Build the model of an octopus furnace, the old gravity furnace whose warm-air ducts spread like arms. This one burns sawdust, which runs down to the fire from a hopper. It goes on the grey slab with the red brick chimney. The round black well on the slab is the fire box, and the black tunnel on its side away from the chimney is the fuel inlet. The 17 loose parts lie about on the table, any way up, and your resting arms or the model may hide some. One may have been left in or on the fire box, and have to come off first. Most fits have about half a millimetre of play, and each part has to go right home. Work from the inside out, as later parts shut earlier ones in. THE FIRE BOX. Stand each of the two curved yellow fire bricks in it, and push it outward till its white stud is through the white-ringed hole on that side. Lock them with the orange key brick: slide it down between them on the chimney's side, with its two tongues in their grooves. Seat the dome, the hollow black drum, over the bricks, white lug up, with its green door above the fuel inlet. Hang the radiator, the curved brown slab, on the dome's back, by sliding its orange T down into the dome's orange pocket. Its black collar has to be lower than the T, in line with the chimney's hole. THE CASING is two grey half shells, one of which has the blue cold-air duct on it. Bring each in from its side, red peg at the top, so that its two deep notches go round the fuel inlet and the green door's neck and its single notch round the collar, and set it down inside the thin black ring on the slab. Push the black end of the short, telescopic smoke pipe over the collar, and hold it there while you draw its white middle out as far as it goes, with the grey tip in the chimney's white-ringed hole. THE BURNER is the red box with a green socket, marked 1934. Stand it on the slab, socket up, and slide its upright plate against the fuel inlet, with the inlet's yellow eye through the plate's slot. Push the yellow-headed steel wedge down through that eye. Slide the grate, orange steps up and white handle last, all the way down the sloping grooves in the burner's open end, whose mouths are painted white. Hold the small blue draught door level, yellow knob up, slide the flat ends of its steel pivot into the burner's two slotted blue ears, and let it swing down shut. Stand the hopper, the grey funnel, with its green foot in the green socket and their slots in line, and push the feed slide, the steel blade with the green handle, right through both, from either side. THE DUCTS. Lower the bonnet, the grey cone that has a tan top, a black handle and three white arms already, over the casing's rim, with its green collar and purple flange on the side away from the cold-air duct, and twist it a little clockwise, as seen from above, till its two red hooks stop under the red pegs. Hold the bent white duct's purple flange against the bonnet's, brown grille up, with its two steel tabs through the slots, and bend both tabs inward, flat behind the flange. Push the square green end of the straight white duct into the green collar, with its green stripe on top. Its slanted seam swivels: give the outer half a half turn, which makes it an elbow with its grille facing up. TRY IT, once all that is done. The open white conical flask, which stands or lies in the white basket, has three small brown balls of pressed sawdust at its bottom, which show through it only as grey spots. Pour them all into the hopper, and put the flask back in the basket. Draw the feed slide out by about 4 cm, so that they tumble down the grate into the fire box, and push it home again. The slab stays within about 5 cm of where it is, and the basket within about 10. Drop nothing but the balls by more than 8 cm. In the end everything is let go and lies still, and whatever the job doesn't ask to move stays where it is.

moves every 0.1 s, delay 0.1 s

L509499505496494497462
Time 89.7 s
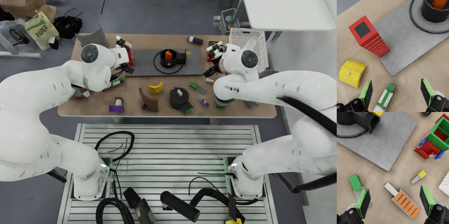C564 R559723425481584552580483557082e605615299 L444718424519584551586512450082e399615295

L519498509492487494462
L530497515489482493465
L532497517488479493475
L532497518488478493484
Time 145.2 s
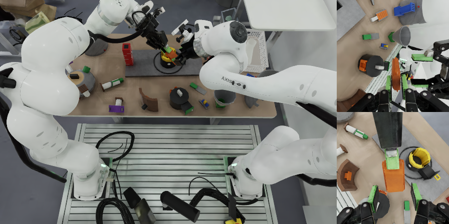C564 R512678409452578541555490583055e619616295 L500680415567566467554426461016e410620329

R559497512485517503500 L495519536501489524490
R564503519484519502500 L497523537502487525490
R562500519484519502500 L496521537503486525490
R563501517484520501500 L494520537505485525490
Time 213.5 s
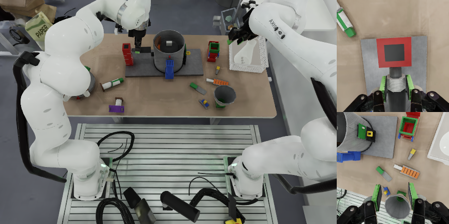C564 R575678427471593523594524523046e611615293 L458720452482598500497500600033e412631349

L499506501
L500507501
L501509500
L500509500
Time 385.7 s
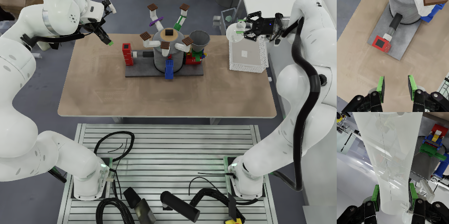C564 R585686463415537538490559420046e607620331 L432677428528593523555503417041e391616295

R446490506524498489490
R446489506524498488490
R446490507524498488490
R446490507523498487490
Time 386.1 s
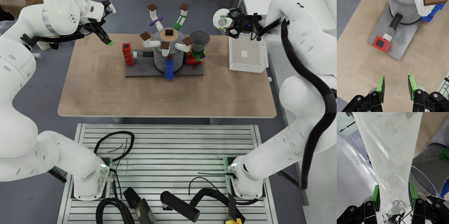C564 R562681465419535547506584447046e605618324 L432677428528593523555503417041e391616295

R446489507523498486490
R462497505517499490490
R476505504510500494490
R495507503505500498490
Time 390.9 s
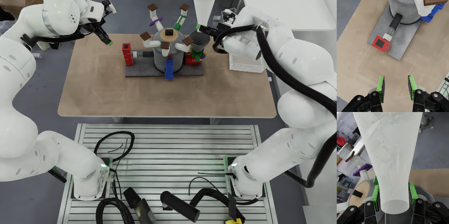C564 R541686463439529574573557538046e601617318 L432677427528593522557503418042e391616293

R528507498485500516490 L509500450499486511507
R527503497484500517490 L509500444499484512500
R527501496483501517490 L516504450502483512500
R528503497482501517490 L523507458504482512500
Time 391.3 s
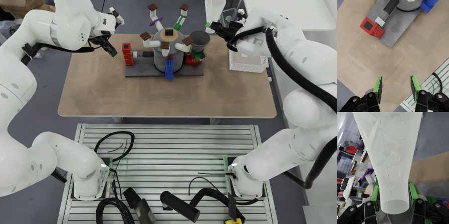C564 R553687463434531568558579520046e605616317 L437677408510597524571510430050e390618281

R530504497481501517490 L535513473506483510500
R531503497480501517490 L541514481507484509500
R531504498479501517490 L548515494509486507500
R530504498479501517490 L551517499510487507500
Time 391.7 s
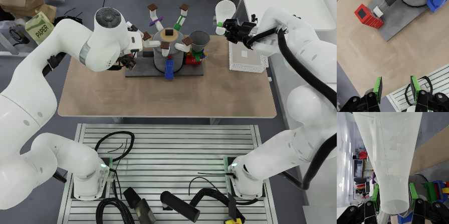C564 R566688462428533561536593493046e608616317 L452682396490594532583526451050e396620275

R532504499479501516490 L553517503511488505500
R532502499479502515490 L552516502512488504500
R531502499478502514490 L551514502513490501500
R530503499478502514490 L550515503513491500500
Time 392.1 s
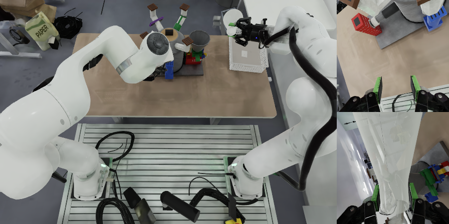C564 R579690461422534553514591462046e609617321 L474689396477587544588538471050e407617283

R531503499478501514490 L548516508513492499500
R532502499478502514490 L548516511513493499500
R532502499477502513490 L545516516514494497500
R530502499477502512490 L543515518514495495500
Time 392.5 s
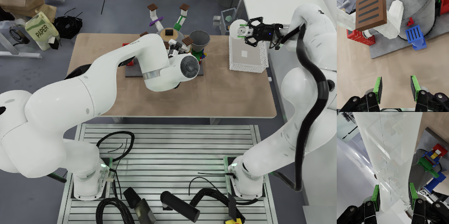C564 R592691461417535544495574433046e609620329 L494696399473578557591540488050e415617297

R530504499476501511490 L543517522513496494500
R529504499476502511490 L544518525513496493500
R527506499476502510490 L548520530514497490500
R525507499476502510490 L551521530515499489500
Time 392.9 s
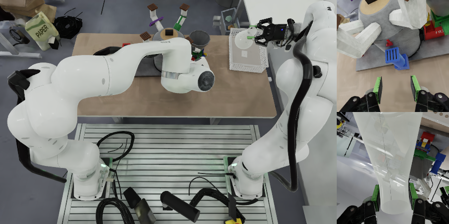C564 R605693460413536535482543411046e610624340 L511703409476568570595532501050e421621322

R517516500476502509490 L551519531514500487500
R511523501476502509490 L552519532513500485500
R502533501482502507490 L550521534511501484500
R500537502489501504490 L549524535510503484500
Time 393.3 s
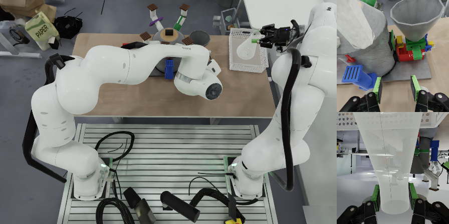C564 R611702459410536525475507403046e612631350 L532712422488556582599512506050e430632340

R499529501496501502490 L531520532506502490500
R499518501 L514516529503501496500
R501505501 L504505516
L503501504
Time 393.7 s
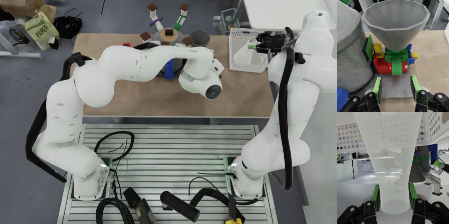C564 R611712460410536524474499403046e612635355 L542720434496551586600500504050e437641349

L501499498
R499499502
R499499502
hold
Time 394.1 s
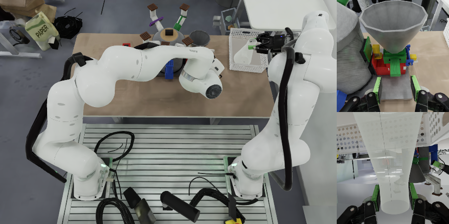C564 R611713460410536524474500403046e613636356 L543720434497550586600500504050e437642349

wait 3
R500502500
R500505500499499500490
R500507500
R500507500
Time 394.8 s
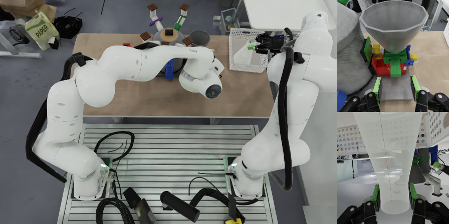C564 R611714460409536523475499403046e613636356 L542720434497550586600500504050e437642349

R501505499
R500500500
hold
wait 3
R500500499500500500534 L500503504
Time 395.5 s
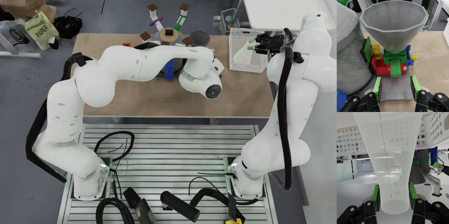C564 R611714460409536523475499403046e613637357 L542720434497550586600500504050e437642349

R500500499500500500534 L501505508
R500500500500500500534 L501508512
R500500500500500500525 L503509514
R509497498500500500516 L502508514
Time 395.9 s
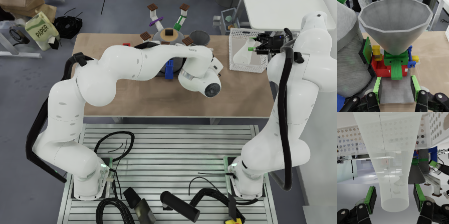C564 R611714460409536523475499403068e613637357 L542722437497550586600499504050e438643350

R518493495500500500507 L502507514
R530488491 L502506512
R534486489 L502506510
R531488491 L502503506
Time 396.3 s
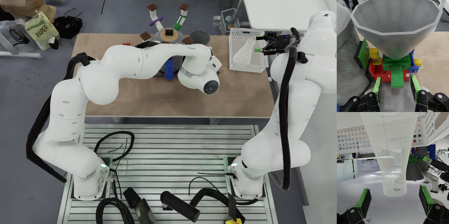C564 R620711458410536524474499403080e616637356 L542725442497551586600499504050e438646352

R526490493 L502502504
R512496497 L502501502500500500460
R503499499 L502501502500500500460
R498501500 L502501501500501500460
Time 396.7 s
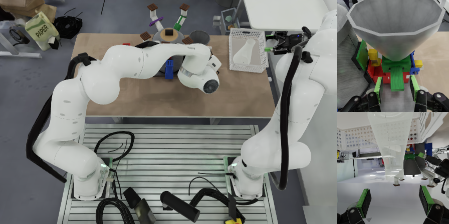C564 R629707455409535523475499403080e620638356 L542726444497551586600499504043e439647353

L502500501500501500463
L501500501500500500473
L500500501500500500478
L500500501500500500478
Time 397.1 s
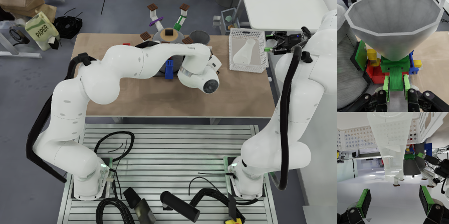C564 R628708455409536523475499403080e620638356 L542726444497551586600499504023e439647353

L500500501500500500478
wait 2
L500500495
L500500490
L500500485
L500500482
L500500483
L500500484
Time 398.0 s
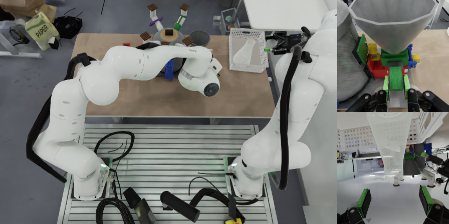C564 R628708455409536523475499403080e620638356 L543726439497551586600499504023e439645352

L499500484
L499500484
L499499489
L499499495
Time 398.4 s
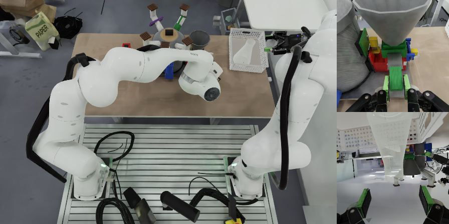C564 R628708455409536523475499403080e620638356 L543726434497551586600499504023e439644350

hold
hold
L500500498
L500500498
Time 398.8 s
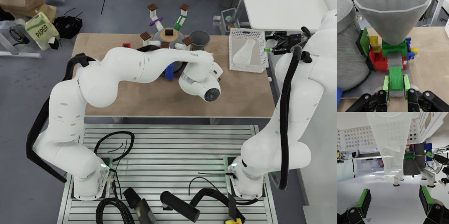C564 R628708455409536523475499403080e620638356 L543726433497551586600499504023e439643349

hold
hold
hold
hold
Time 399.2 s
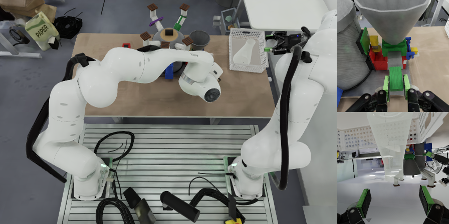C564 R628708455409536523475499403080e620638356 L543726433497551586600499504023e439643349

hold
hold
hold
hold
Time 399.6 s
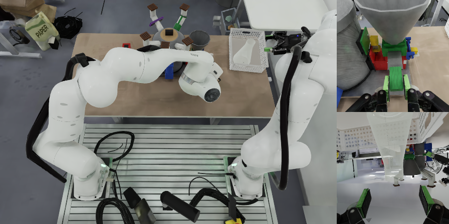C564 R628708455409536523475499403080e620638356 L543726433497551586600499504023e439643349

hold
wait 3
L500500503
L500500506
L500500509
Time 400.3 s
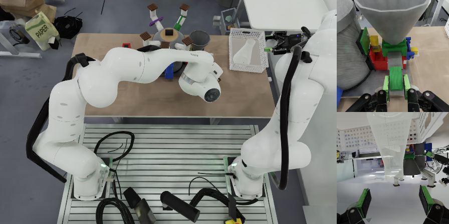C564 R628708455409536523475499403080e620638356 L543726433497551586600499504023e439643349

L500500510
L500501509
L500501509
L500501509
